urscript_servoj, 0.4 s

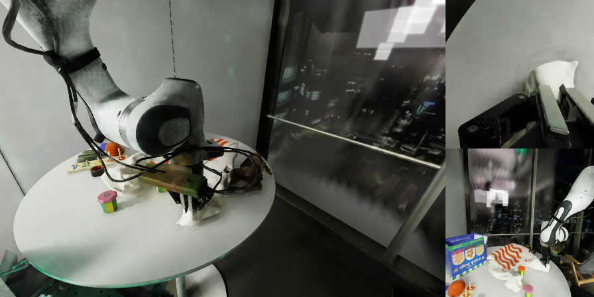R joints -4 -7 -12 -161 -7 154 -13, 356 -99 38, -2 -2 -100, -6 100 -2, 12. Camera 35 -318 426, 83 34 -44, 39 -92 3
servoj([-0.0706, -0.1158, -0.2039, -2.8115, -0.1198, 2.6951, -0.2278])
rq_move(219)

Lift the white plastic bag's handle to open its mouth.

servoj([-0.0584, -0.1200, -0.2170, -2.8314, -0.0857, 2.7356, -0.2506])
rq_move(254)
